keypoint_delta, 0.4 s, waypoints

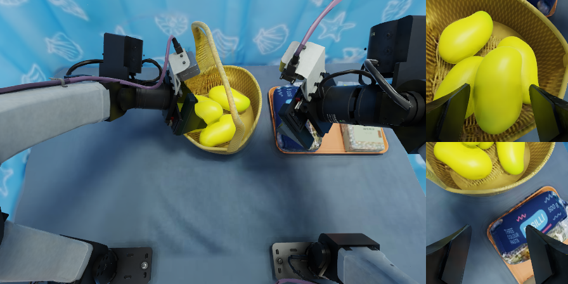R 157 395 228, -56 69 46, 53 -14 84, 69. L -32 468 280, 87 44 20, 30 -17 -94, 75. Camera 558, 1 92 39, 100 -1 0

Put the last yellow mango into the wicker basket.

R504497475496507485525512509 L483478481503500496499502504
